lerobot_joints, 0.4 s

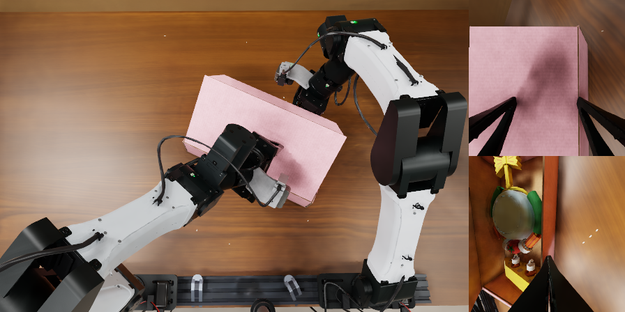R joints 7 133 108 -73 -25 -57, 402 -119 75, -19 42 -89, 85 -39 -36, 0. L joints -41 89 42 2 15 78, 261 -49 114, 32 -67 -67, -67 34 -66, 89. Camera 65 30 788, 30 0 -95, -1 -100 0
{"right_j1.pos": 7.3, "right_j2.pos": 132.6, "right_j3.pos": 108.3, "right_j4.pos": -73.1, "right_j5.pos": -25.4, "right_j6.pos": -56.9, "right_grip.pos": 0, "left_j1.pos": -40.9, "left_j2.pos": 88.7, "left_j3.pos": 42.4, "left_j4.pos": 1.9, "left_j5.pos": 15.2, "left_j6.pos": 78.3, "left_grip.pos": 96}

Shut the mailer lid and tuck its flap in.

{"right_j1.pos": 8.7, "right_j2.pos": 128.3, "right_j3.pos": 104.3, "right_j4.pos": -73.5, "right_j5.pos": -28.7, "right_j6.pos": -55.1, "right_grip.pos": 0, "left_j1.pos": -40.1, "left_j2.pos": 90.8, "left_j3.pos": 41.4, "left_j4.pos": 1.4, "left_j5.pos": 13.8, "left_j6.pos": 77.4, "left_grip.pos": 96}
